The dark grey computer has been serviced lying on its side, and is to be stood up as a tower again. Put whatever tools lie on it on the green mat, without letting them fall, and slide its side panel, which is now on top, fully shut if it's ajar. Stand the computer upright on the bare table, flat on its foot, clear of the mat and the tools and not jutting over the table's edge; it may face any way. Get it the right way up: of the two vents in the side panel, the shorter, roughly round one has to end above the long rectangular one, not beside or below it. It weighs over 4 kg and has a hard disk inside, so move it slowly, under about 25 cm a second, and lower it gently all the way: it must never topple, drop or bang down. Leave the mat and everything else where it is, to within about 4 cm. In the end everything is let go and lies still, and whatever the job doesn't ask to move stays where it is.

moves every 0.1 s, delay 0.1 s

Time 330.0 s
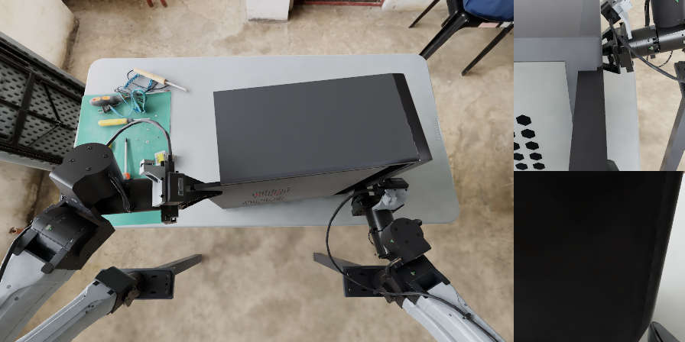C575 R573649281498529596600501502042 L483607265596527508508501400006

R493501499500494498500
R494501499500494499500
R493501499500495499500
R494502498500495499500
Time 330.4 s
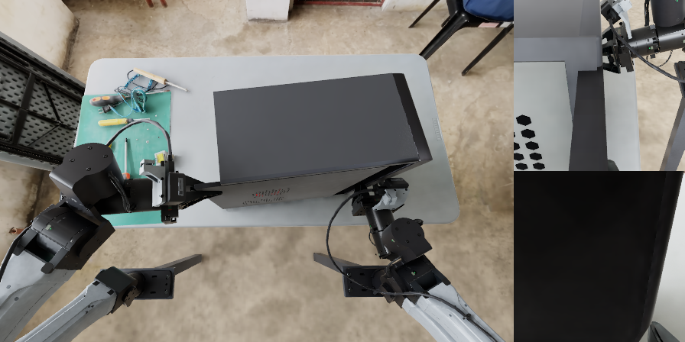C575 R573649281497529596600501503042 L483607265596527508508501400006

R494501498500496499500
R494501498500496500500
R494502499500497500500
R494502499500497501500
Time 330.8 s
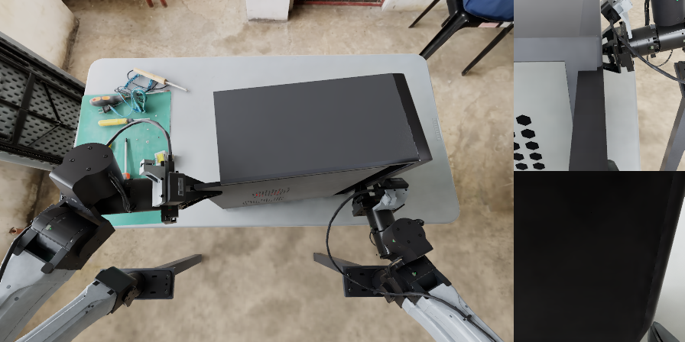C575 R573649281497529596600499504042 L483607265596527508508501400006

R494501499500497501500
R495500499
R496499500
R497499500
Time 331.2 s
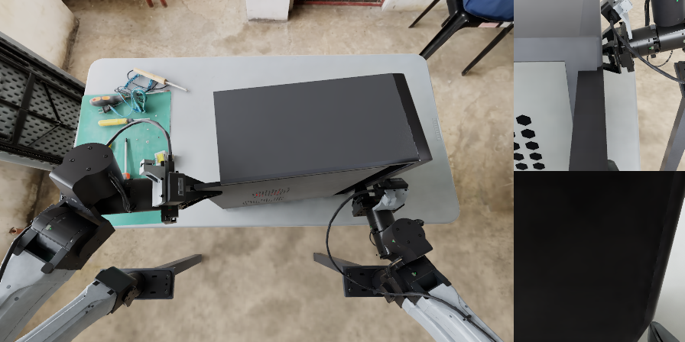C575 R573650280497529596600499504042 L483607265596527508508501400006

R497498500
R498498500
R499498500
hold
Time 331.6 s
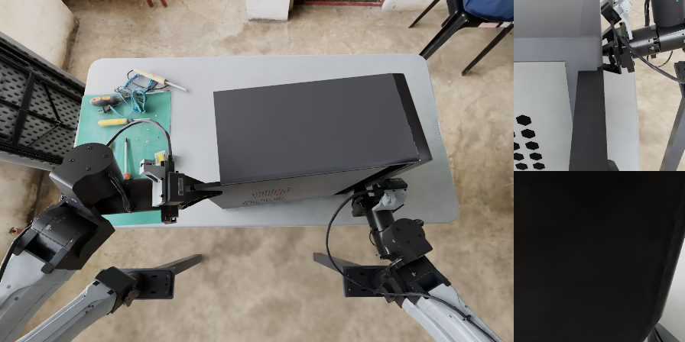C575 R573650280496529596600499505042 L483607265596527508508501400006

R500493497 L500500500500499500519
R500488494 L500500500500499500519
R501482489 L500500499503501500515
R502479487497500499500 L500499497509504500500
R505476484495502499500 L491498495511504498500
